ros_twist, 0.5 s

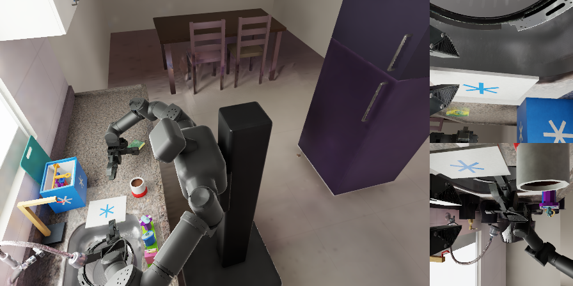R 394 -270 130, 17 99 0, 0 0 100, 30. L 403 -51 12, 14 -89 -43, 6 -42 90, 40. Camera 96 690 1164, -19 -70 -69, -96 26 0

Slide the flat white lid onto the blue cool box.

right_twist: {linear: {x: 0.000, y: 0.000, z: 0.000}, angular: {x: 0.00, y: 0.00, z: 0.00}}
right_gripper: {position: 0.030}
left_twist: {linear: {x: -0.001, y: -0.012, z: -0.002}, angular: {x: 0.00, y: 0.00, z: 0.00}}
left_gripper: {position: 0.039}
